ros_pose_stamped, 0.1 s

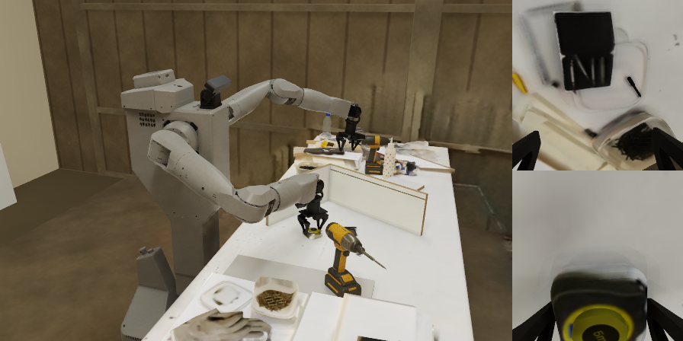R 525 47 24, 1 1 -100, 67 74 1, 71. L 569 753 180, -9 -9 -99, -67 -73 13, 89. Base. Camera 828 -1655 920, -29 89 -34, 95 31 0
right_pose: {position: {x: 0.5248, y: 0.0470, z: 0.0242}, orientation: {x: 0.361, y: 0.933, z: 0.004, w: 0.001}}
right_gripper: {position: 0.0712}
left_pose: {position: {x: 0.5686, y: 0.7533, z: 0.1804}, orientation: {x: 0.930, y: -0.361, z: -0.024, w: 0.060}}
left_gripper: {position: 0.0892}
base: {forward: 0.0000, left: 0.0000, turn_left: 0.000}

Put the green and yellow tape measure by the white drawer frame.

right_pose: {position: {x: 0.5257, y: 0.0478, z: 0.0232}, orientation: {x: 0.359, y: 0.933, z: 0.004, w: 0.001}}
right_gripper: {position: 0.0868}
left_pose: {position: {x: 0.5684, y: 0.7533, z: 0.1805}, orientation: {x: 0.930, y: -0.361, z: -0.025, w: 0.060}}
